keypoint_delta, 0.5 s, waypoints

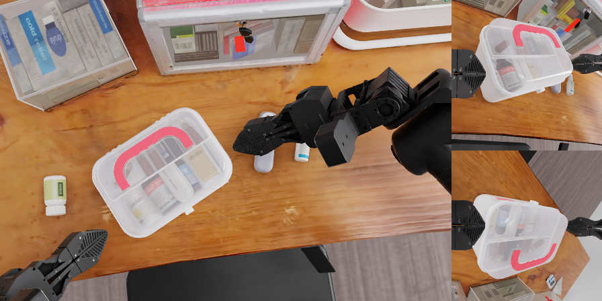R 29 713 146, -77 62 -17, -50 -42 76, 0. L -217 715 -15, 46 68 57, 40 41 -82, 0. Camera 840, 0 98 18, 100 0 0

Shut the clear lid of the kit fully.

R547469511530525454470475544 L461469484524525452477476550
